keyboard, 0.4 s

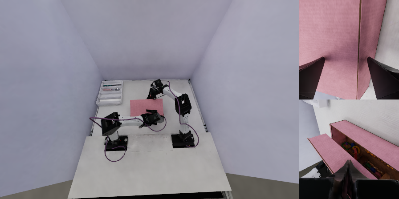R -17 829 542, -76 65 6, 65 75 9, 0. L 6 868 384, 22 71 67, 0 68 -73, 87. Camera 957, 1 84 54, 100 -1 0

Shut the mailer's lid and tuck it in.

R> a2 f16 s3 k1 q2 L> a2 f4 w1 k5
